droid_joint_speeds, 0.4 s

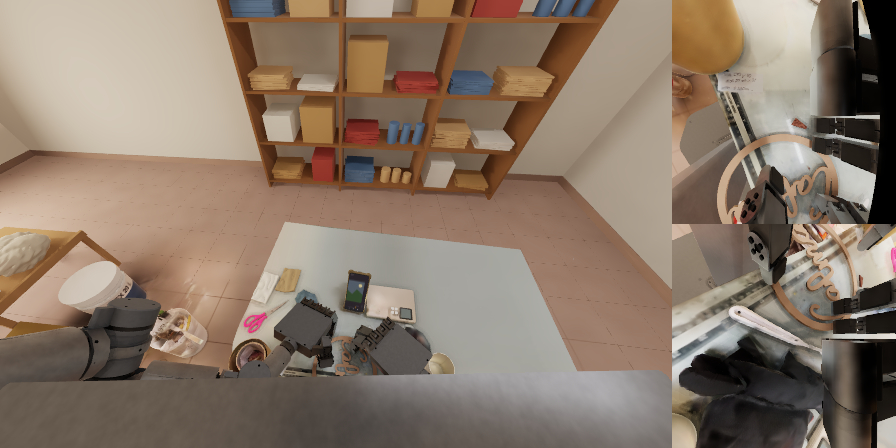R joints 105 -81 -16 30 -111 -68 -9, 181 -108 20, -9 16 -98, -99 3 10, 91, tips -105 -29 156, -156 -123 150, -136 -146 145, -51 -80 42, -34 -101 42. L joints -120 -100 15 62 40 -58 74, 232 49 39, -37 0 -93, 91 22 -36, 67, tips -108 46 148, -133 115 147, -112 136 143, -47 84 41, -28 104 40. Torso joints 61. Base. Camera 35 -1 840, 68 0 -74, -2 -100 -1

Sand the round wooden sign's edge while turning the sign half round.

[0.00, 0.00, 0.00, 0.00, 0.00, 0.00, 0.00, 0.45, 0.000, 0.000, 0.000, 0.000, 0.000, 0.000, 0.000, 0.000, 0.000, 0.000, 0.000, 0.000, 0.000, 0.000, 0.000, 0.04, 0.06, 0.06, 0.13, 0.03, -0.11, 0.00, 0.61, 0.000, 0.000, 0.000, 0.000, 0.000, 0.000, 0.000, 0.000, -0.002, 0.000, 0.000, 0.000, 0.000, 0.000, 0.000, 0.000, 0.000, 0.000, 0.000]
